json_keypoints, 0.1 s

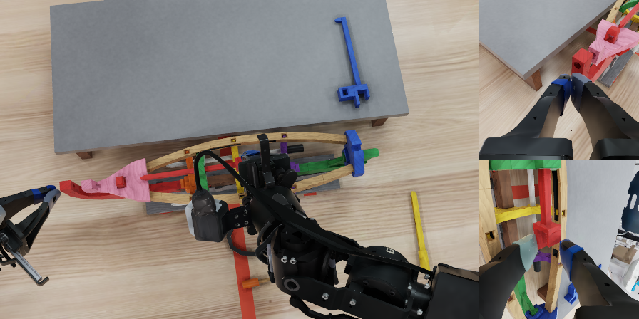R 311 -23 119, 71 15 -69, 69 3 72, 22. L 305 234 119, 61 -73 -31, -77 -64 0, 0. Camera 130 14 824, 26 -3 -97, -12 -99 0
{"right": {"points": [226.3, -41.1, 201.8, 296.5, -23.2, 103.8, 325.9, -21.9, 134.3]}, "left": {"points": [232.1, 322.1, 156.5, 297.5, 228.0, 119.4, 312.9, 240.8, 119.5]}}

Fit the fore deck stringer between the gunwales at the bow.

{"right": {"points": [224.7, -34.1, 200.3, 298.5, -15.2, 106.2, 320.4, -14.5, 128.7]}}
